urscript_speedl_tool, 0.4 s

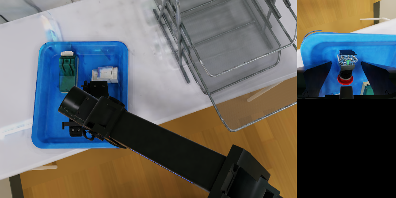R -135 720 101, -24 97 10, -97 -23 -8, 66. L -197 500 -98, -32 15 94, -95 3 -32, 86. Camera 749, 0 97 23, 100 0 0

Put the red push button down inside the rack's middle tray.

speedl(in_tool([0.000, -0.001, 0.007, -0.02, 0.01, 0.00]), a=5) # right
rq_move(226) # right
speedl(in_tool([0.000, 0.000, 0.000, 0.00, 0.00, 0.00]), a=5) # left
rq_move(0) # left
